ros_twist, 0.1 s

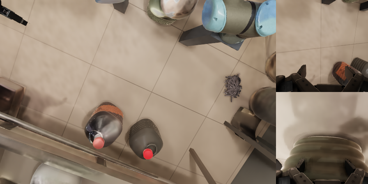R 278 -4 105, -65 4 -76, 5 -99 -9, 88. L -402 621 637, -18 -41 -89, 1 -91 42, 87. Camera -314 85 1531, -18 -14 -97, 43 -90 5

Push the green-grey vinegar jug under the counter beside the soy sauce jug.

right_twist: {linear: {x: -0.012, y: 0.004, z: 0.004}, angular: {x: 0.00, y: 0.00, z: 0.00}}
right_gripper: {position: 0.088}
left_twist: {linear: {x: 0.000, y: 0.000, z: 0.000}, angular: {x: 0.00, y: 0.00, z: 0.00}}
left_gripper: {position: 0.087}
